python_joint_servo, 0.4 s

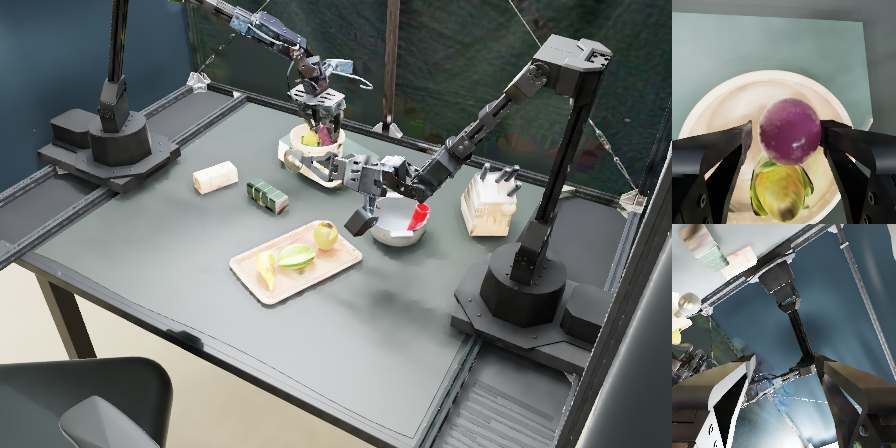R joints 0 -3 62 0 -52 -150, 2 -52 186, -1 99 -11, -86 4 51, 54. L joints 30 16 12 1 47 -44, 237 65 85, 13 -23 -97, -27 -94 18, 44. Camera -810 -574 803, 68 40 -62, 51 -86 0
right.servo_j([-0.004, -0.060, 1.084, -0.008, -0.908, -2.613])
right.gripper.move(0.054)
left.servo_j([0.517, 0.277, 0.211, 0.017, 0.822, -0.762])
left.gripper.move(0.044)

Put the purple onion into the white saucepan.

right.gripper.move(0.055)
left.servo_j([0.531, 0.277, 0.214, 0.013, 0.829, -0.751])
